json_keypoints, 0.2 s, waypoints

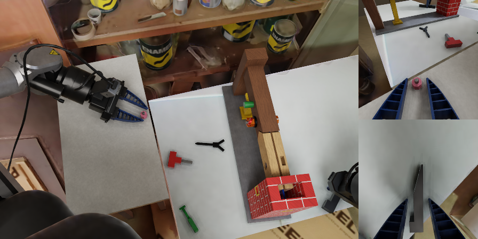R 526 -228 9, 17 3 -98, 13 -99 -1, 37. L 333 305 14, 42 -80 -42, -89 -46 0, 35. Camera 152 -21 775, 29 28 -91, 69 -72 0
{"right": {"points": [504.9, -231.4, 127.5, 522.0, -199.6, 9.6, 529.4, -256.2, 9.2]}, "left": {"points": [283.2, 401.3, 64.6, 309.2, 292.2, 13.9, 357.8, 317.4, 14.2]}}

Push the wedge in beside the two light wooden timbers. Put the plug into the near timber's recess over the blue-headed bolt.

{"right": {"points": [505.0, -231.2, 127.6, 522.5, -202.0, 9.7, 529.3, -253.5, 9.4]}, "left": {"points": [284.2, 400.0, 64.2, 312.7, 292.2, 13.6, 356.6, 315.0, 13.7]}}
